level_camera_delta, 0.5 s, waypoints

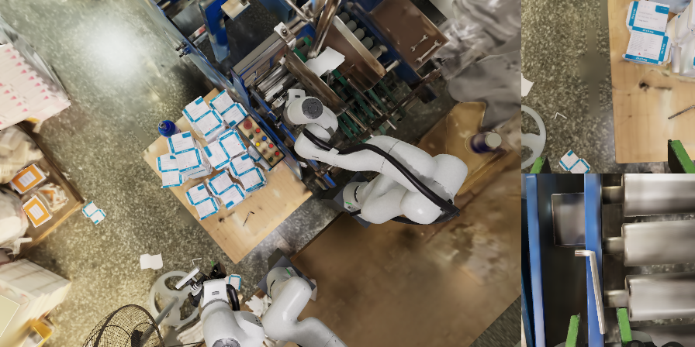R 96 1163 350, -22 95 20, 69 0 72, 30. L -200 991 -274, -35 89 30, 70 3 72, 88. Camera 1466, 0 100 8, 100 0 0

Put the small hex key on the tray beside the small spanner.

R482520516500500500485 L499500500
